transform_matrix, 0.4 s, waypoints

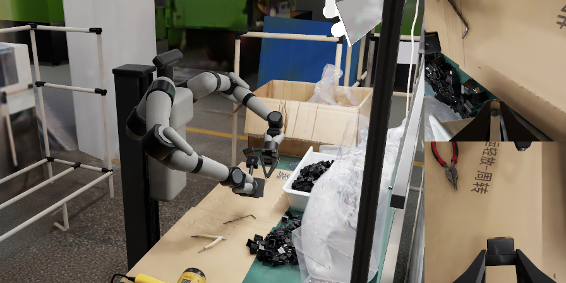R 368 6 95, -7 82 -57, 100 8 0, 23. L 386 150 100, 6 -69 -72, -2 72 -69, 7. Base. Camera 767 -1520 860, -32 88 -34, 94 34 0
right matrix: -0.046 0.997 -0.068 0.368 0.567 0.082 0.820 0.006 0.822 -0.001 -0.569 0.095; gripper: 0.023
left matrix: -0.998 -0.019 0.065 0.386 -0.059 0.722 -0.690 0.150 -0.034 -0.692 -0.721 0.100; gripper: 0.007
base: 0.000 0.000 0.000

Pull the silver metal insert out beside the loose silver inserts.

right matrix: -0.063 0.995 -0.072 0.365 0.602 0.096 0.792 0.012 0.796 0.006 -0.606 0.092; gripper: 0.000
left matrix: -0.998 -0.019 0.057 0.391 -0.050 0.778 -0.626 0.174 -0.032 -0.628 -0.777 0.094; gripper: 0.000
